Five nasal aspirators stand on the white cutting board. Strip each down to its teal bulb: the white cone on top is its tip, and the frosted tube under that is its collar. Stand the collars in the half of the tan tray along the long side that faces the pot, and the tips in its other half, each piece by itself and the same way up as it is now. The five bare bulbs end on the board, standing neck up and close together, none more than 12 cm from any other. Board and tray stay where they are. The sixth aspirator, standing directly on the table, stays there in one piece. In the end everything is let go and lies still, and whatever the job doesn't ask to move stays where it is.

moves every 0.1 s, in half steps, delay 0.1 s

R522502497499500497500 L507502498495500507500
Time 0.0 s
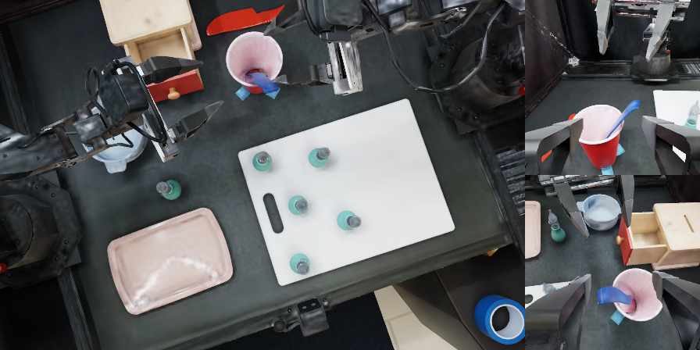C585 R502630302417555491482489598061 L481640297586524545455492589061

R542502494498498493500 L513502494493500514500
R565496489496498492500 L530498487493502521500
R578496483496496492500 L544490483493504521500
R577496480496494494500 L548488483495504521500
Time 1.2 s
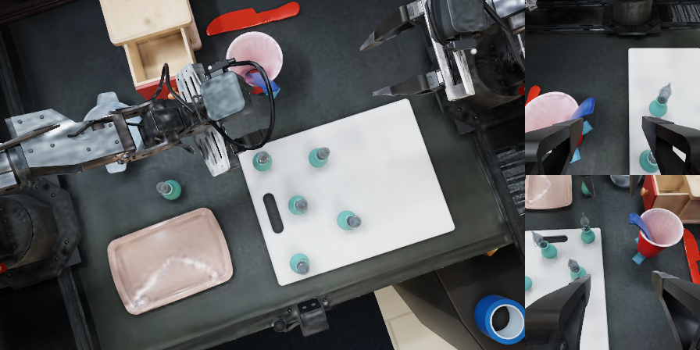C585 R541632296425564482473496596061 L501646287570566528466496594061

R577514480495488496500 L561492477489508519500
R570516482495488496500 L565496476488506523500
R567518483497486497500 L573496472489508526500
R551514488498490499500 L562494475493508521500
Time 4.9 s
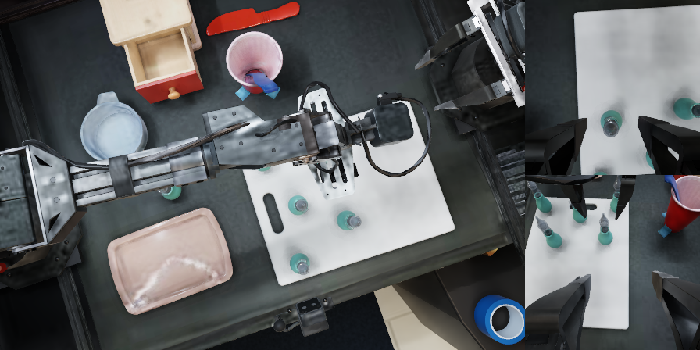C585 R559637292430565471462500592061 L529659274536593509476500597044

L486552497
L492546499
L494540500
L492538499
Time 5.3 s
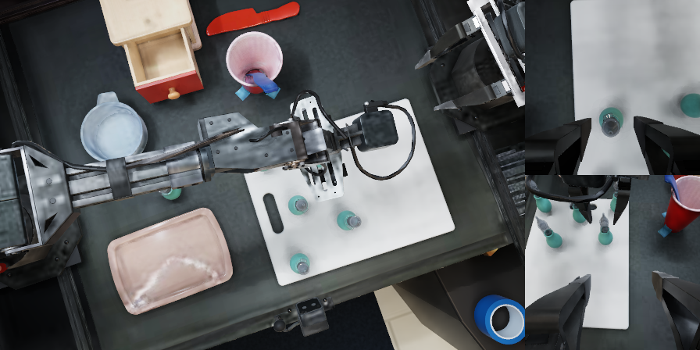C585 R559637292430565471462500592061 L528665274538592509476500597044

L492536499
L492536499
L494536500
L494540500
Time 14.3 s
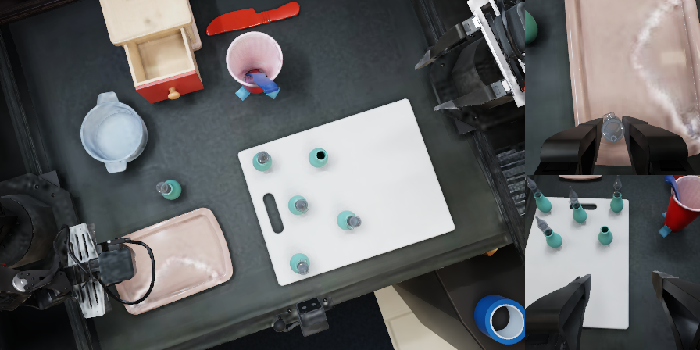C585 R559637292430565471462500592061 L436685228538592509476500597022

L498476499500500500509
L496458499
L499466496
L505480493
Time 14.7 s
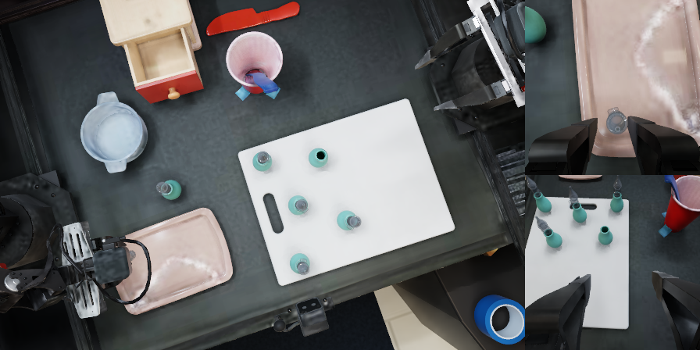C585 R559637292430565471462500592061 L435682229536593510475499597031

L507490492
L509492493
L509492493
L509492493
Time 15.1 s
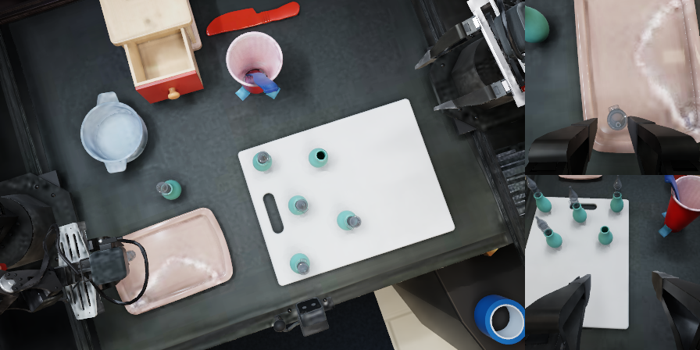C585 R559637292430565471462500592061 L435681228536593510475500597031

L506494496
L503496497
hold
hold
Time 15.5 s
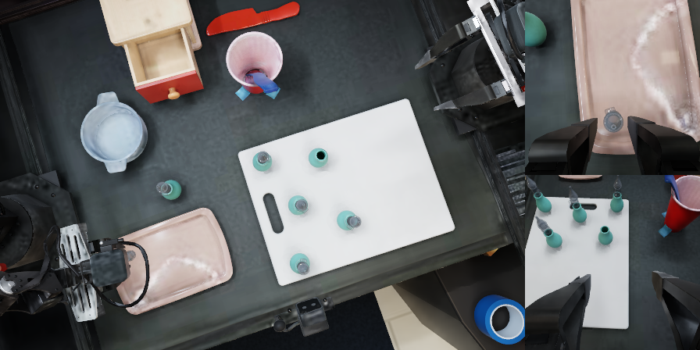C585 R559637292430565471462500592061 L435680228537592509476500597031

hold
L500498500498500499480
L500500500500500500480
L502500501500500500489
L500500500500500500492
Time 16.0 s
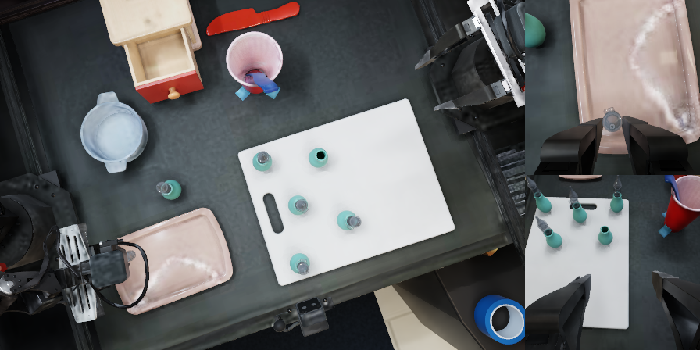C585 R559637292430565471462500592061 L435680228537592509476500597019

L500500500500498500492
L500500500500500500492
L499492502
L500482500
L500474500
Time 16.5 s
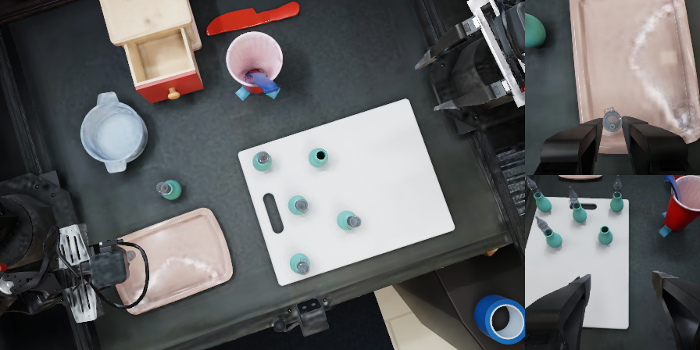C585 R559637292430565471462500592061 L435679228537592509476500597019

L500468500
L505480485
L509492467
L516516448
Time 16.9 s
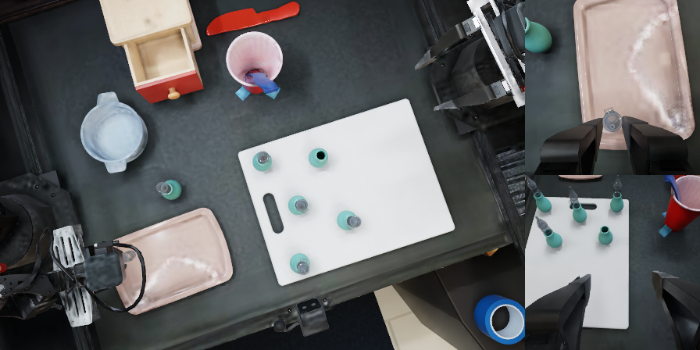C585 R559637292430565471462500592061 L436675226537592509475501597019

L516530446
L517534451
L511522468
L508520477
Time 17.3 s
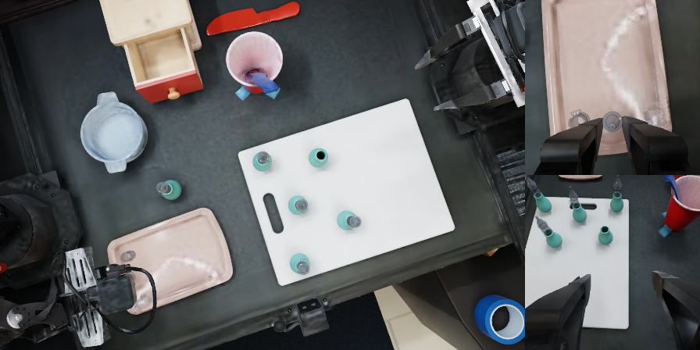C585 R559637292430565471462500592061 L439681217537593509476500597019

L506522483
L506522483
L505518485
L505514487
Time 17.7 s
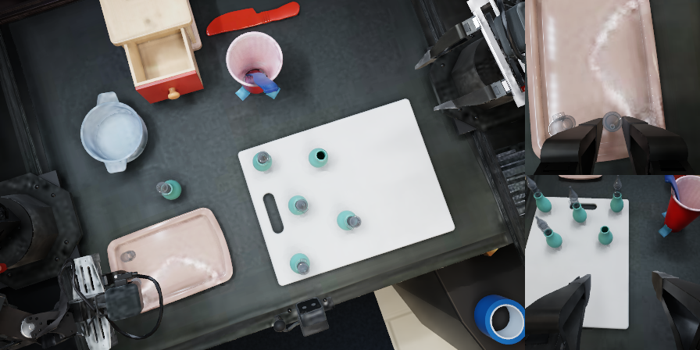C585 R559637292430565471462500592061 L440684215537593509476500597019

L503510491
L502510494
L499512497
L498516499
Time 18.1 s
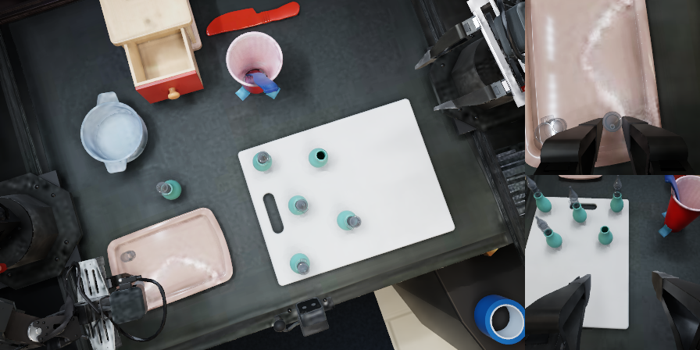C585 R559637292430565471462500592061 L441686213537592509476500597019

L498512499
L495508502
L494504504
L494504504
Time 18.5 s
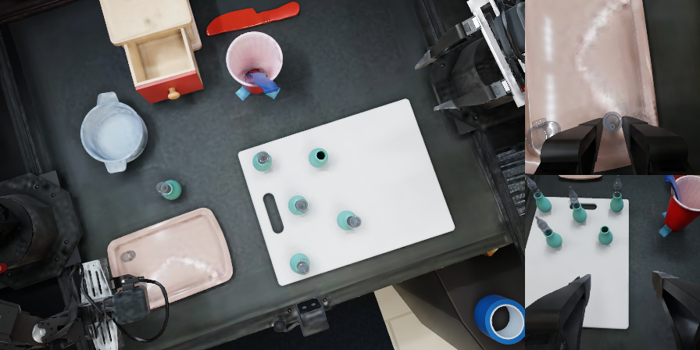C585 R559637292430565471462500592061 L441688213538592509476501597019

L494502504
L494502506
L492502506
L495500502
hold
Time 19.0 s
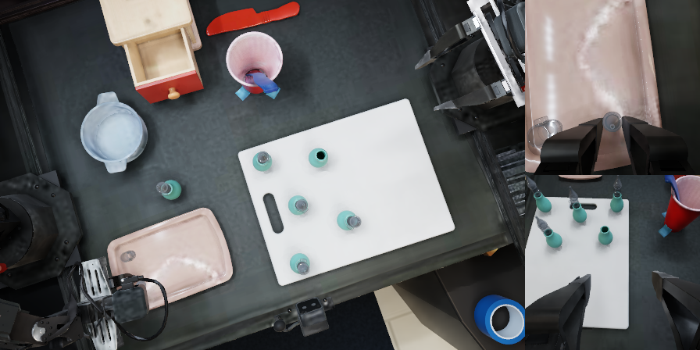C585 R559637292430565471462500592061 L440688213537592509476500597019

hold
hold
L500500500500498500525
L499498502500498500525
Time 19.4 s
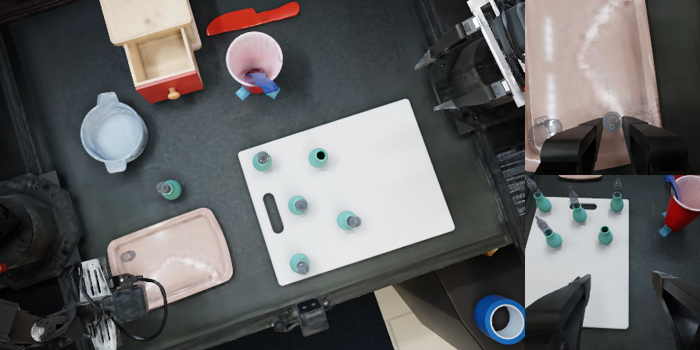C585 R559637292430565471462500592061 L440688213537592509476500597027

L500482500500500500516
L500466500
L525454502
L551448501
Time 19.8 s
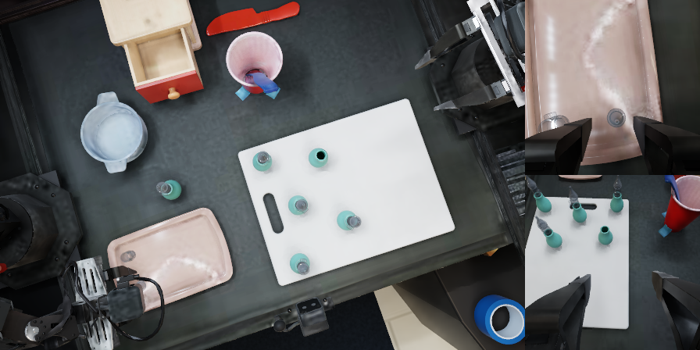C585 R559637292430565471462500592061 L440684214537593509477499597043

L571452508498498499500
L581456509
L582460507496500499500
L582462507
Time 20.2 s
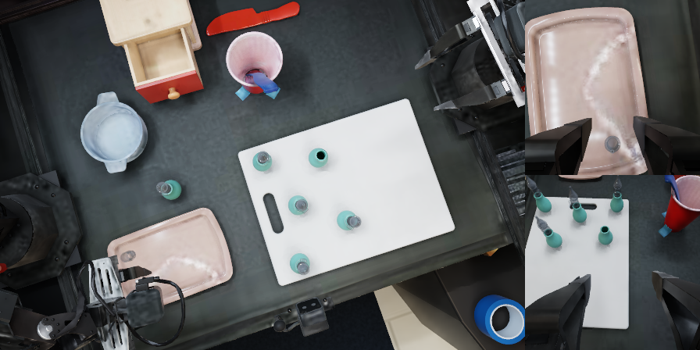C585 R559637292430565471462500592061 L452677215536593509478499598043

L584462508
L588462509499500497500
L588464509
L590464510
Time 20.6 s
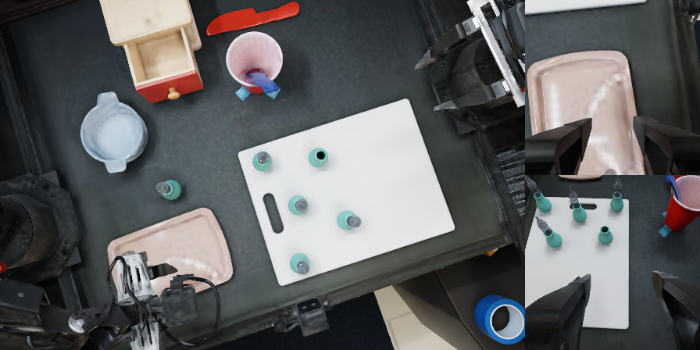C585 R559637292430565471462500592061 L465671217536593508480499598043

L590462510499500497500
L590462510
L589462512497500497500
L591462513
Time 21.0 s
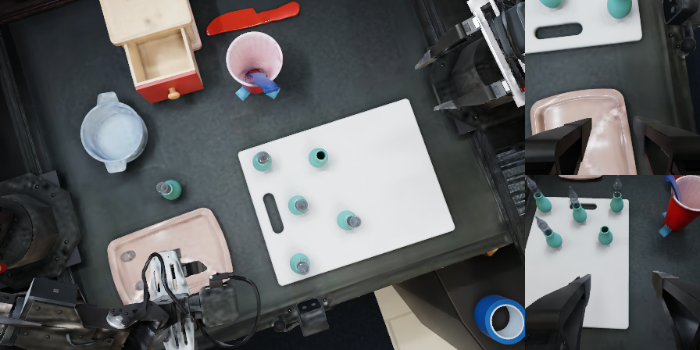C585 R559637292430565471462500592061 L479667219535593508481499598043

L593462513497502497500
L593464513
L591464513
L593464513498500495500
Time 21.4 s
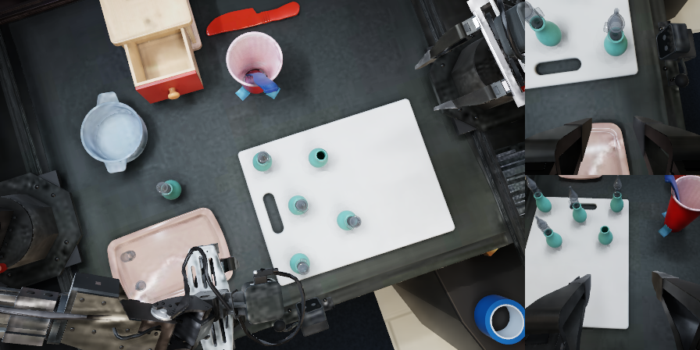C585 R559637292430565471462500592061 L493663221535594507483499598043

L591464513498502495500
L584466514
L562470511
L554472510498500493500
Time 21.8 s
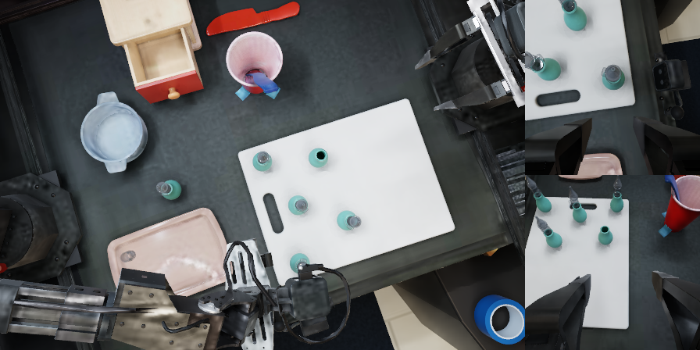C585 R559637292430565471462500592061 L505660223534594506483500599043

L551476507500502494500
L549476511500502494500
L543478511498500493500
L537476509498500493500
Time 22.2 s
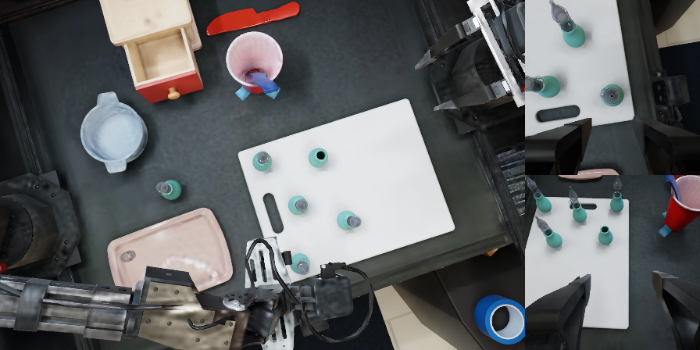C585 R559637292430565471462500592061 L511660223534594506485500599043

L531476509498500493500
L528478505498500493500
L527484507
L527486507
